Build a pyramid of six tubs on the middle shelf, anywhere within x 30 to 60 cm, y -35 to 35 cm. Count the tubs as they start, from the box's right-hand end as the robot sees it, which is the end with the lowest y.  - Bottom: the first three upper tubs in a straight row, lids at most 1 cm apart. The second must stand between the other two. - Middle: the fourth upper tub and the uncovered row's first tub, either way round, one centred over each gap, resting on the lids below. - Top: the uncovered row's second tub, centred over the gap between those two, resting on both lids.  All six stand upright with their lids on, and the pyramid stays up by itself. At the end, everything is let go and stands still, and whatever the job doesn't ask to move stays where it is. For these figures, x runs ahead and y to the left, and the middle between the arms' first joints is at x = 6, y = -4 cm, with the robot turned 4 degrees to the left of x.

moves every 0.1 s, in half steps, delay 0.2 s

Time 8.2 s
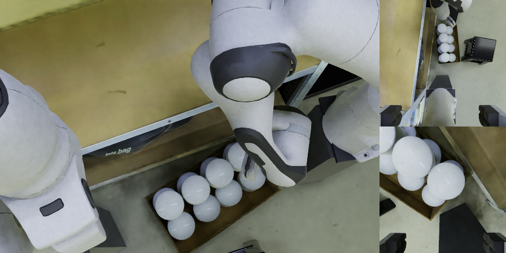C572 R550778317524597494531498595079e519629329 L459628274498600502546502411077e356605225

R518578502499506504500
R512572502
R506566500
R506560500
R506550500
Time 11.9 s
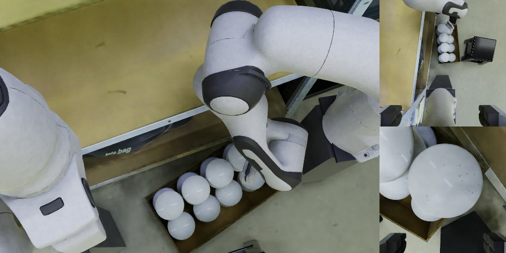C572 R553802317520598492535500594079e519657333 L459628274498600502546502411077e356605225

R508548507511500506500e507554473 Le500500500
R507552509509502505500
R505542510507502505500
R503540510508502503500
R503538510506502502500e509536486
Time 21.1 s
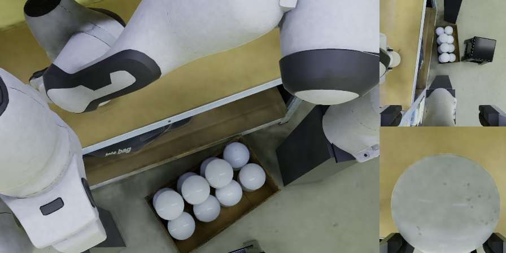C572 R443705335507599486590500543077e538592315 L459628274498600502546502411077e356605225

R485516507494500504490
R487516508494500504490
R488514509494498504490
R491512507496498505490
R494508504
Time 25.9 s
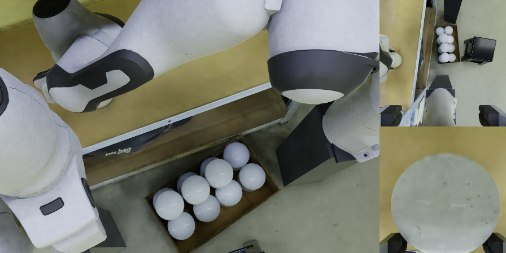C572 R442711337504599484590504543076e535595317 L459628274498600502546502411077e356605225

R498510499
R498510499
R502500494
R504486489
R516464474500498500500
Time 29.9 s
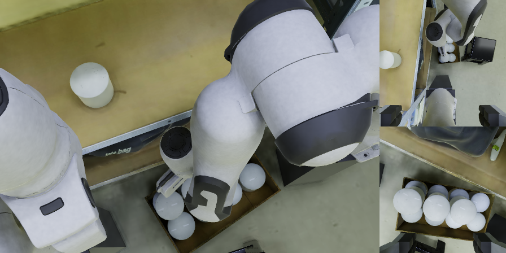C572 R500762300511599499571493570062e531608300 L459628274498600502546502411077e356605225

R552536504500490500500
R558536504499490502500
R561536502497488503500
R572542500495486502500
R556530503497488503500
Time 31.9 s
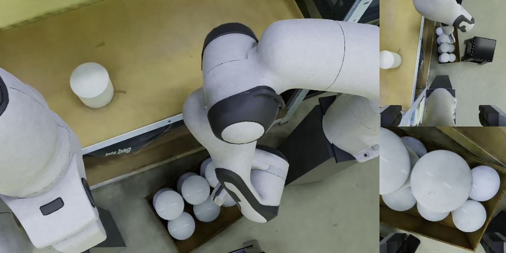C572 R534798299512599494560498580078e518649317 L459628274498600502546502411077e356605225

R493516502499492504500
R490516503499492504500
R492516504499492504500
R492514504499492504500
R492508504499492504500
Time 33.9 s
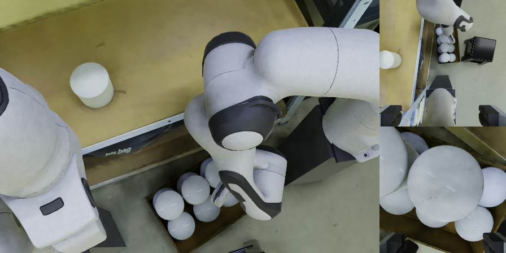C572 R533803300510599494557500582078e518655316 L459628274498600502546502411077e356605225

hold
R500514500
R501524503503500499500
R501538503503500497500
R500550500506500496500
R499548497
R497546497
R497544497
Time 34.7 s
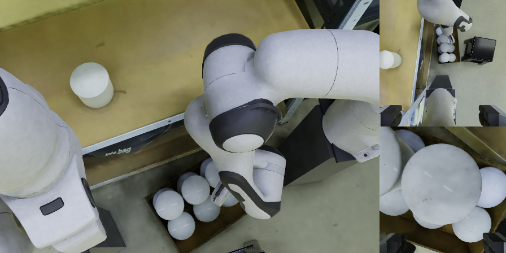C572 R533805300512599495556498583078e519655315 L459628274498600502546502411077e356605225

R496538499
R498534499
R493530502
R490526505
R485522507
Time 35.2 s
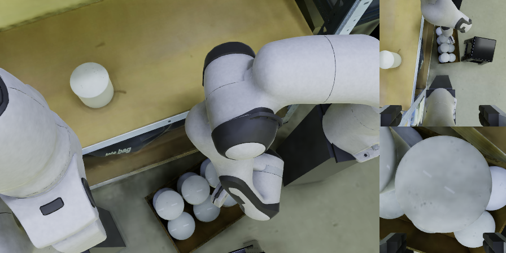C572 R533809300512599496556497583078e519658313 L459628274498600502546502411077e356605225

R482518509
R487516506
R487514506
R487512506
R487512506
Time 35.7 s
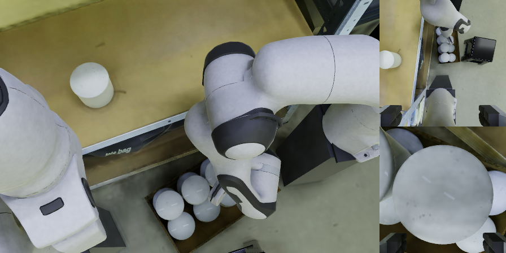C572 R531810302512599496556496583078e519659313 L459628274498600502546502411077e356605225

R487512506
R489510502
R491510501
R494510500
R494510500
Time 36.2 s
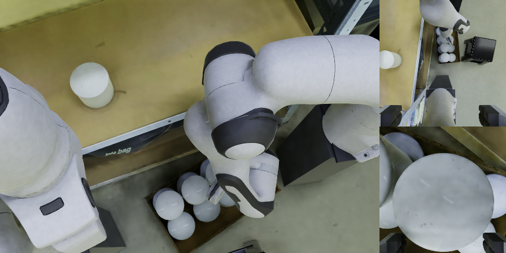C572 R530810303512599497556496582078e519659313 L459628274498600502546502411077e356605225

R494510500
R496508501
R497508501
R499506502
R501506503
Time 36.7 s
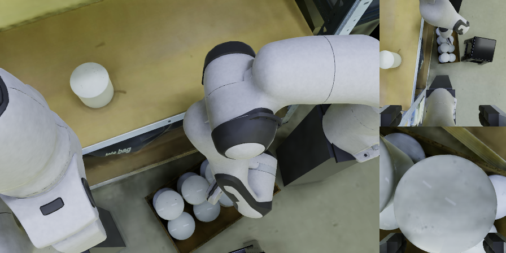C572 R529810302512599496557496582078e519659313 L459628274498600502546502411077e356605225

R502506501
R502506501
R503504499
R501504498
hold
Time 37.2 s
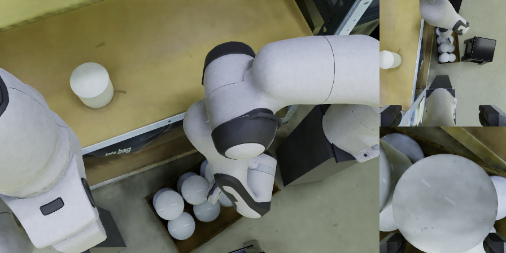C572 R529811303512599497556496582078e519659313 L459628274498600502546502411077e356605225

R499498496
R499496497
R499496497
R500496500
hold
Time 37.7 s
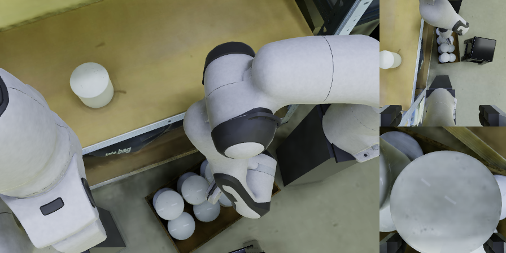C572 R529812303513599496557496582078e519660314 L459628274498600502546502411077e356605225

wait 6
R499496502
R499496504
R498496506
R498496506
R499496504
R499496502
hold
hold
R499498502501500498483
R499498502501500498483
R501500503501500498485
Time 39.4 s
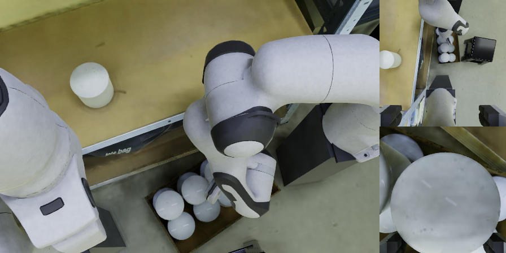C572 R529811303512599496557496582077e519660314 L459628274498600502546502411077e356605225

R501500503501500498485
R502500501501500498485
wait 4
R502488501
R504476501
R505450504
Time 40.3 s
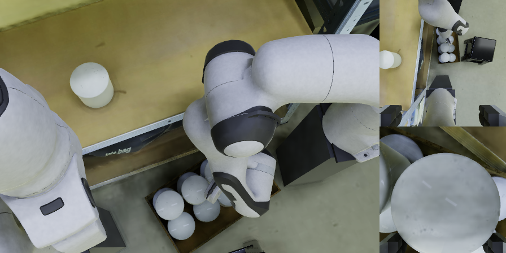C572 R529811303512599496557496582076e519659314 L459628274498600502546502411077e356605225

R507430505
R508398507
R508374507
R501350503503502503490
R492332497502502505490
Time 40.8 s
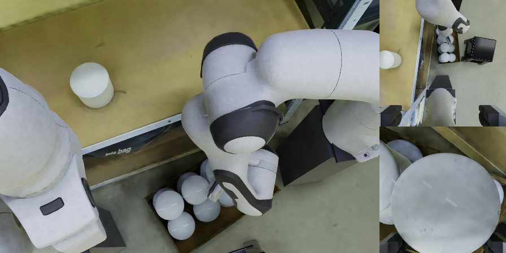C572 R530803304514599497556495583076e519650314 L459628274498600502546502411077e356605225

R473326486506500508490
R459326479507498509490
R441334468510498508490
R431342461511498506490
R420348461512502508490
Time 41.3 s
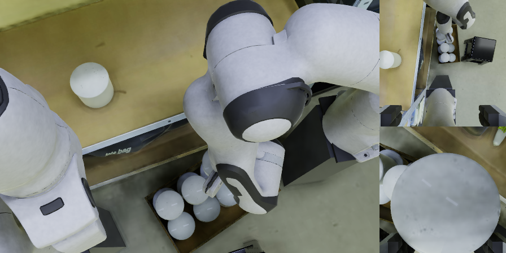C572 R525776304510599500556495583076e522624311 L459628274498600502546502411077e356605225

R418350462512504508490
R422350470510508508490
R427350478506512506490
R431350486502516505490
R435350492499518504490
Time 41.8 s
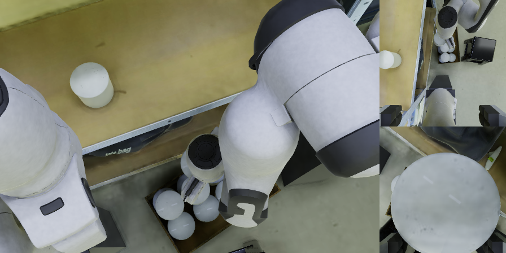C572 R509750298506600507556491583076e540597295 L459628274498600502546502411077e356605225

R434352494494516500490
R432352493491516497490
R427356502487516495490
R417358507485518495490
R412372539485520495490
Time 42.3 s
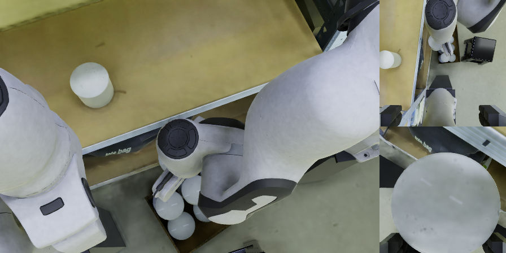C572 R497723296506600503563494577076e559580296 L459628274498600502546502411077e356605225

R408388567486524497490
R421422591492524497490
R434450602496522499490
R446470604500518500490
R460486577502510501490
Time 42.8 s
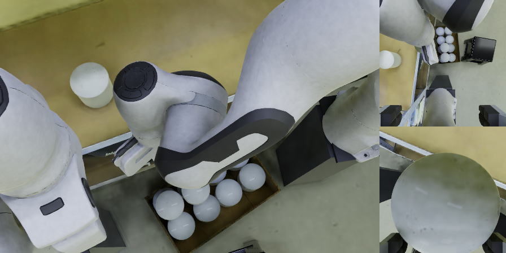C572 R484702303509599489574501567076e566572308 L459628274498600502546502411077e356605225

R462494576504508501490
R460498581504510501490
R458500593504512501490
R460502583504508501490
R457510586504508501490
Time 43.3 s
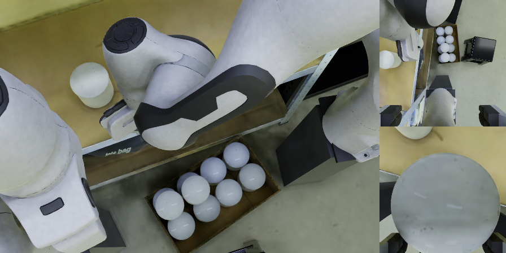C572 R479698318507599487580502559076e565572313 L459628274498600502546502411077e356605225

R454516588504510499490
R453522591504510499490
R456522576504506499490
R457528567504504499490
R457530557
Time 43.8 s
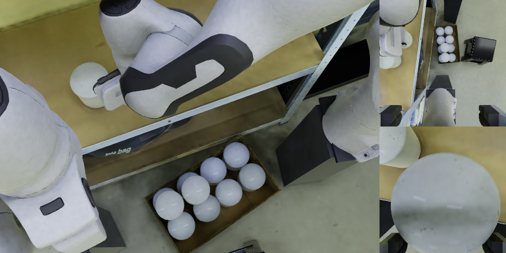C572 R476698332506599486585502553076e562573315 L459628274498600502546502411077e356605225

R457532550504502499490
R460532547
R463530540
R465530532504500501490
R468530525
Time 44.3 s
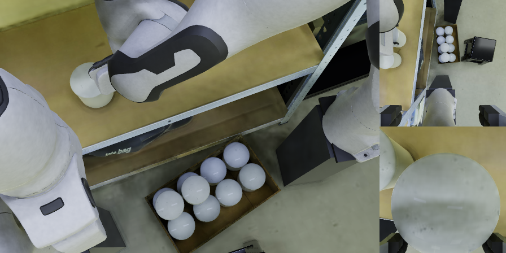C572 R472701340506599486586502550076e556576315 L459628274498600502546502411077e356605225

R469530521
R469530521
R469532521
R469530521
R472524520
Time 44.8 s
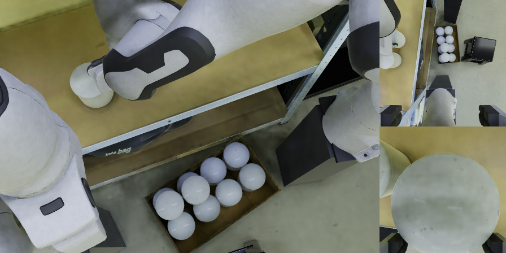C572 R471704342506599486587502550076e553579315 L459628274498600502546502411077e356605225

R472520518
R474516518
R475514517
R477514517
R479514516
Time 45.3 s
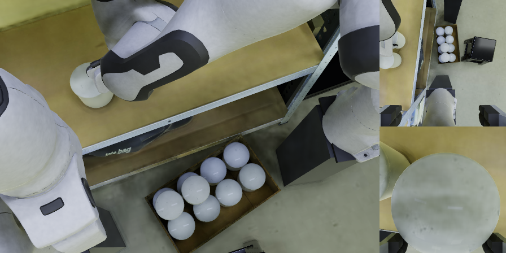C572 R470706343506599486587502550076e551580314 L459628274498600502546502411077e356605225

R485512512
R489508507
R495504502
R498498499
R501496498
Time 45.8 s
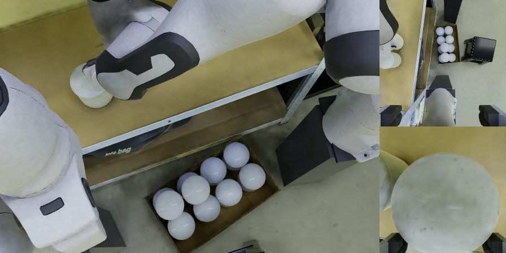C572 R467708345506599488586501551076e548582314 L459628274498600502546502411077e356605225

R503494499
R503494499
R503496497
R503496497
R503496497
R503496497
R503496497
R505496498
R505496498
R505498498
R507500498
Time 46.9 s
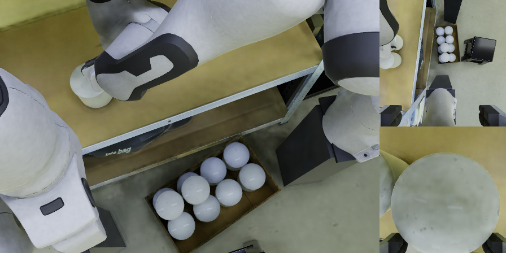C572 R467708345505599488586502551076e548582314 L459628274498600502546502411077e356605225

R506500500
R504500499
hold
hold
hold
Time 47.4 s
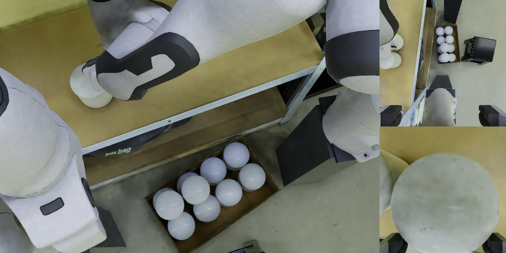C572 R467708345505599488586502551076e548582314 L459628274498600502546502411077e356605225

hold
R496506499
R492510497
R492510497
R491516497
R488520498
R489520500
R489524502
R488526504
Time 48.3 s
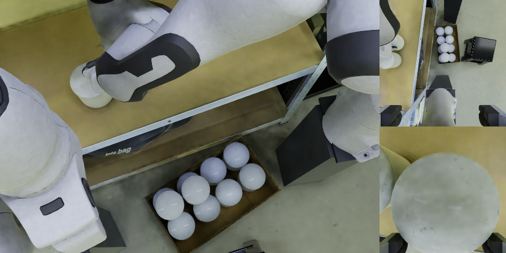C572 R467708343505599487586502551075e548582314 L459628274498600502546502411077e356605225

R487526506
R487524506
R487522508
R487518508
R487516508
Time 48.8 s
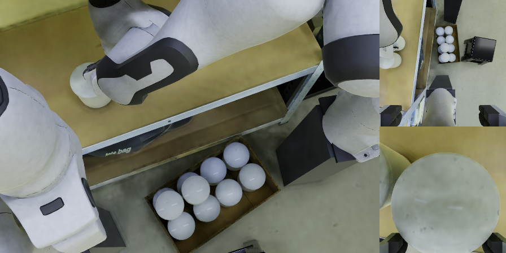C572 R467709343505599487586502550075e548583314 L459628274498600502546502411077e356605225

R487514508
R487514508
R487514508
R489510507
R490506503
R496502501
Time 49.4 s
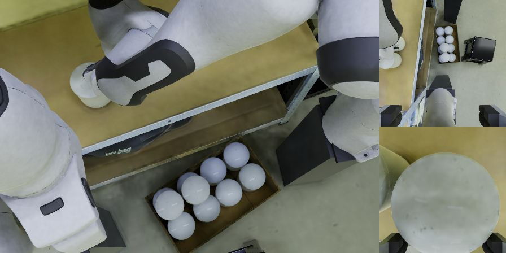C572 R467711344505599488586502550075e546584314 L459628274498600502546502411077e356605225

hold
hold
hold
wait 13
R503500499498500499514
hold
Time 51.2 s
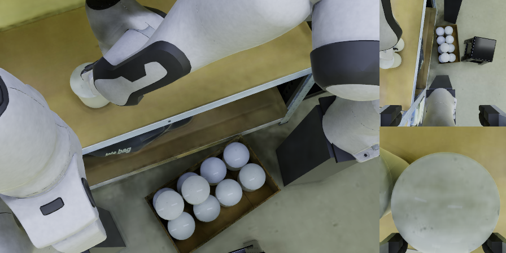C572 R465712344505599488586502551075e545585314 L459628274498600502546502411077e356605225

R503500499
R503500499
R502488494
R502476488
R510458472
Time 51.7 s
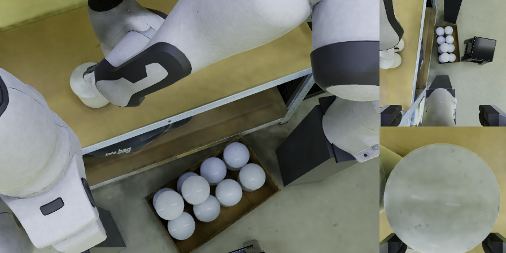C572 R466712343506599488586502551076e546584314 L459628274498600502546502411077e356605225

R518442455
R527456435497498503500
R534474421495496502500
R537492426
R534516427497498503500
